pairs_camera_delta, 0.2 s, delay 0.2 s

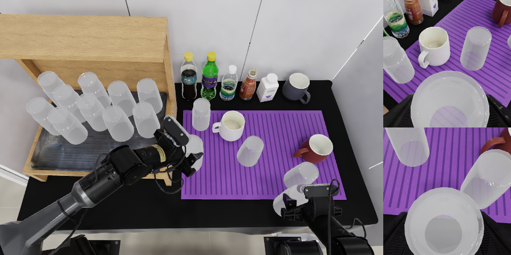R 295 194 675, -3 -22 97, 100 -5 2, 60. L -2 52 658, 59 -10 80, 61 70 -37, 60. Camera 865, -1 -46 -89

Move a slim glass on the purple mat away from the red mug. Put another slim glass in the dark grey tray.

R: position x=-42 y=-18 z=+2 rotation rx=+2.7 ry=-7.2 rz=-13.0 grip=-41 | L: position x=-72 y=-15 z=-15 rotation rx=+0.6 ry=-3.5 rz=-7.9 grip=-41
